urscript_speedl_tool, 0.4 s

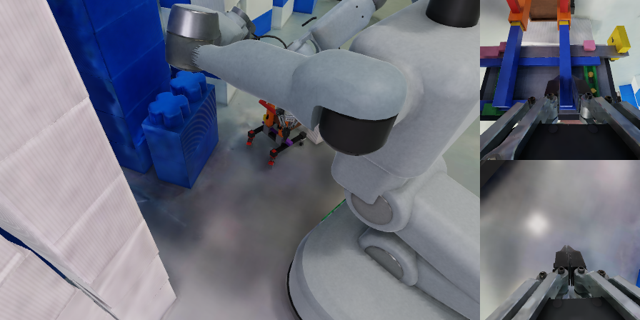R 163 775 785, -9 95 -31, -99 -6 9, 2. L 129 631 1021, 54 73 43, -62 -1 79, 16. Camera 1000, 0 75 67, 100 0 0

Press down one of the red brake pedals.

speedl(in_tool([-0.079, 0.006, 0.085, 0.07, -0.33, -0.06]), a=5) # right
rq_move(251) # right
speedl(in_tool([0.000, 0.000, 0.000, 0.00, 0.00, 0.00]), a=5) # left
rq_move(255) # left
